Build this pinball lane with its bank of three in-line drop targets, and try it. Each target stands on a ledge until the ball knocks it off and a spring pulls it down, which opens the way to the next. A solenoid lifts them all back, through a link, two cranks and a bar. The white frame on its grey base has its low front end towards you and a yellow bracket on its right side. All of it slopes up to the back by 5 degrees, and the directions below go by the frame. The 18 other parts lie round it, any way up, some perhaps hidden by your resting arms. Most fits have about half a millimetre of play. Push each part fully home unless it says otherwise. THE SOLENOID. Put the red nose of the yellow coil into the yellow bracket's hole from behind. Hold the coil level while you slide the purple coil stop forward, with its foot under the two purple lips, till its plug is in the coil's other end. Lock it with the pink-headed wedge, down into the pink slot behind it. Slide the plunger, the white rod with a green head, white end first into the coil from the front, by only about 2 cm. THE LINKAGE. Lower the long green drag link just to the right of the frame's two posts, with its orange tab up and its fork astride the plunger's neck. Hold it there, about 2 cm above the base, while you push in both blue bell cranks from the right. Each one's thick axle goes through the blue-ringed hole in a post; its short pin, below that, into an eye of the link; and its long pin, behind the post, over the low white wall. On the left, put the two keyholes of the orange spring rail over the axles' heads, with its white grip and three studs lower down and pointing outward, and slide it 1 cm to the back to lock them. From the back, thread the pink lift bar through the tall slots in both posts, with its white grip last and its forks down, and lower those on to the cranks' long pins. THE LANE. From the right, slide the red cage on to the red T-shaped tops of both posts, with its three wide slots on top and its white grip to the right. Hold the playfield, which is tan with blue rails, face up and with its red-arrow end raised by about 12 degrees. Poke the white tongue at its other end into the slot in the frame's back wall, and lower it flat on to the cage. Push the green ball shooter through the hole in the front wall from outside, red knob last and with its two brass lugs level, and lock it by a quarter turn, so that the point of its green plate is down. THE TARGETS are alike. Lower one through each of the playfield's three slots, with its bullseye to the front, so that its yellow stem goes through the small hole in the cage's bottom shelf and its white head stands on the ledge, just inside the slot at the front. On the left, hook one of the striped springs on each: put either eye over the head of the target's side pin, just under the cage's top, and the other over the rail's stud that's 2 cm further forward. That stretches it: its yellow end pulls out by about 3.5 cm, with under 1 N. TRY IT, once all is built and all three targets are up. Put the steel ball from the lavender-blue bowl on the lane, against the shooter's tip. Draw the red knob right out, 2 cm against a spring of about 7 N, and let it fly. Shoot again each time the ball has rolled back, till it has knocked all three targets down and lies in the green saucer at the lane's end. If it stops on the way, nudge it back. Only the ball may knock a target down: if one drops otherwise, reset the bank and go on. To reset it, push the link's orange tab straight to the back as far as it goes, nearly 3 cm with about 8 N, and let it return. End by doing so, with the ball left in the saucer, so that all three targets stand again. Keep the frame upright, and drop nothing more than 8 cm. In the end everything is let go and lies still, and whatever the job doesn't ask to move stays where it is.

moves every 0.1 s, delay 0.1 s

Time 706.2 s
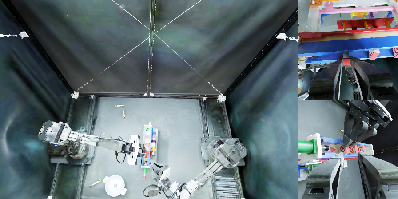C564 R508746280438538569513419556022 L502757292553585505508489599010

L500503499
L500502500
hold
hold
hold
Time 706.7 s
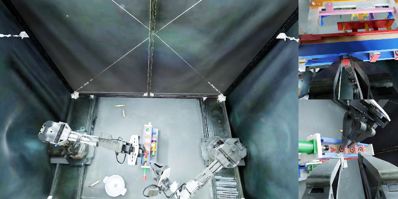C564 R508746280438538569513419556022 L502758292553585505508489599010

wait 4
L499500500500500500514
L498498501500500499513
L498499500500500500510
L499497500
L500496500
L500496500
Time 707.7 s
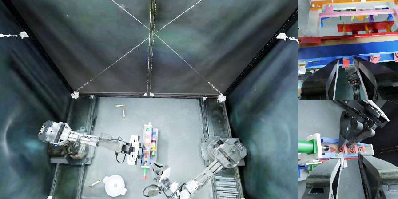C564 R508746280438538569513419556022 L502759292552585505508489599021

L500495500
L500495499
L500496499
L500496499
L500496500
L500495499
L500495500
L500496500
L500496499
L497491500500500499515
L494485499499500499515
L488476498499500499508
L485469498
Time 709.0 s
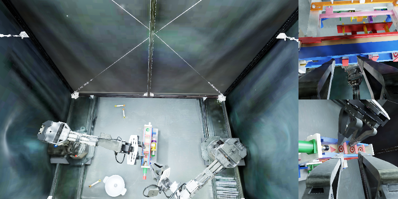C564 R508746280438538569513419556022 L500758292551586506508489599035

L483472509498495499500
L482479519496490500500
L483489529495484502500
L482497537494481503500
L487501528496486503500
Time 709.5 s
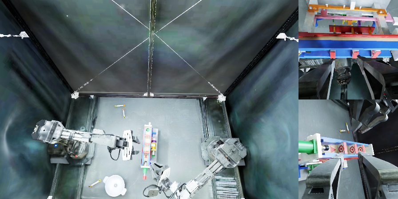C564 R508746280438538569513419556022 L493751299549587509495493600035

L485504527496486503500
L482506529494483504500
L485504523495487502500
L483504525495485503500
L480505527495483503500
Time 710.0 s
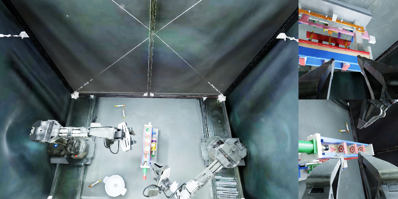C564 R508746280438538569513419556022 L487752311542590513473499596035

L477508533494479504500
L476510534494478504500
L478511532493478504500
L479513531493478505500
L482515532493479505500
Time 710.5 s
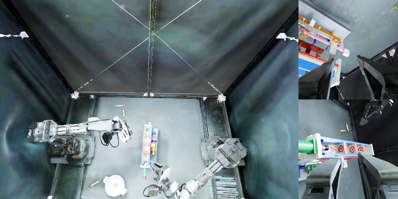C564 R508746280438538569513419556022 L479756325532593517445504583035

L484517531493479505500
L486521531493478505500
L488524531493478505500
L489526532493478506500
L490527533493478506500
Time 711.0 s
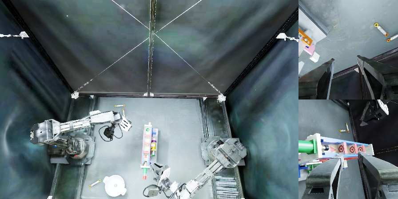C564 R508746280438538569513419556022 L473763339521596517420507560035

L492528532493479505500
L494527532493480504500
L497518523495486502500
L498517524496486501500
L499520526495485502500
